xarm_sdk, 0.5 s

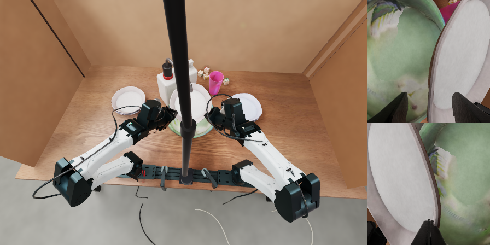R 247 -77 196, 57 57 -59, -15 -64 -76, 2. L 239 80 191, 65 -52 -56, 25 -54 80, 41. Camera -187 6 878, 49 3 -87, 7 -100 1
right.set_servo_cartesian([246.6, -76.6, 196.1, -128.1, -15.9, -32.6])
right.set_gripper_position(22)
left.set_servo_cartesian([239.5, 80.0, 190.6, 124.7, -12.6, 42.6])
left.set_gripper_position(376)

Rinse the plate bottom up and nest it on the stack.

right.set_gripper_position(0)
left.set_servo_cartesian([242.7, 77.3, 193.4, 124.3, -12.9, 42.6])
left.set_gripper_position(0)
